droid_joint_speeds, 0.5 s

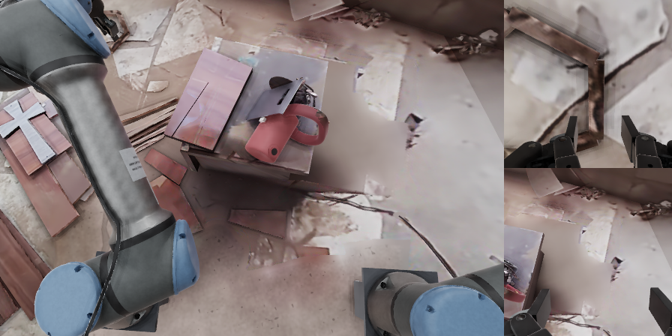R joints -71 -53 -111 -77 82 14, 373 -358 639, 50 2 -86, 3 -100 -1, 87. L joints -63 -158 -53 -59 90 58, 800 560 63, 0 -1 -100, -53 -85 0, 42. Camera 74 -4 959, 29 5 -96, 6 -100 -4

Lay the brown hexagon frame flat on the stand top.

[0.00, 0.00, 0.00, 0.00, 0.00, 0.00, 0.00, -0.01, -0.09, 0.08, 0.00, 0.00, 0.00, 0.52]
